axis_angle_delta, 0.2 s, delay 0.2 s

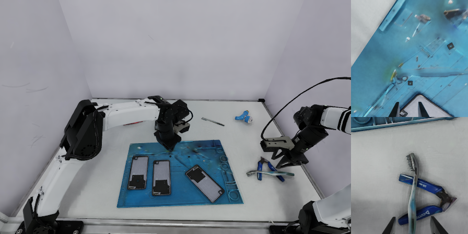R 230 -385 95, -1 34 -94, 100 -1 -1, 39. L 315 32 61, 9 -10 -99, -72 -69 1, 22. Camera -168 5 656, 76 1 -65, 2 -100 1

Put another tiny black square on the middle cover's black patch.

right gripper: 4.0
left position: -0.1 -0.6 -0.4; rotation: -0.44 -0.90 -0.07 1.3; gripper: 2.1
